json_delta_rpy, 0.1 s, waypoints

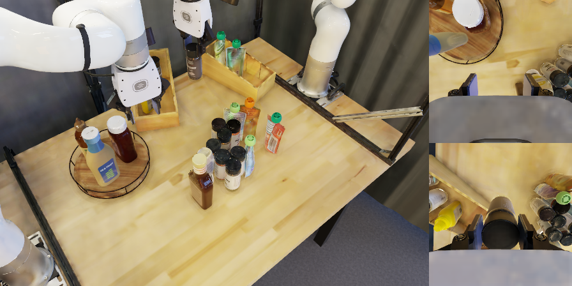R 159 -114 290, 0 0 -100, -97 -23 0, 42. L 47 130 270, 0 0 -100, -16 -99 0, 60. Camera -526 371 890, 49 -40 -78, -63 -77 0

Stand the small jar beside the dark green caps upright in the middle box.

{"right": {"position": {"x": 88.6, "y": 23.5, "z": -9.4}, "rotation": {"roll": 0.1, "pitch": -0.2, "yaw": -26.4}, "grip": 0.31}, "left": {"position": {"x": -85.9, "y": -11.9, "z": -9.4}, "rotation": {"roll": -0.3, "pitch": -0.3, "yaw": -0.9}, "grip": 0.68}}
